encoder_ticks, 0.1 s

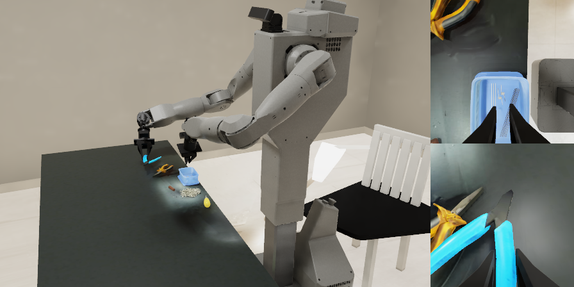R joints -18 -43 21 73 -3 -3 74, 599 -330 63, 14 69 -71, 98 -19 1, 21. L joints 65 23 -99 -99 50 54 13, 430 -153 88, 1 -38 -92, -100 -1 0, 13. Camera 959 1704 881, -32 -88 -34, -94 34 0
1841,1554,2283,2878,2015,2010,2891,21,2786,2310,927,917,2619,2658,2201,13

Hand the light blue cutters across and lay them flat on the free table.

1839,1554,2281,2878,2008,2013,2899,0,2786,2308,923,917,2619,2661,2201,13
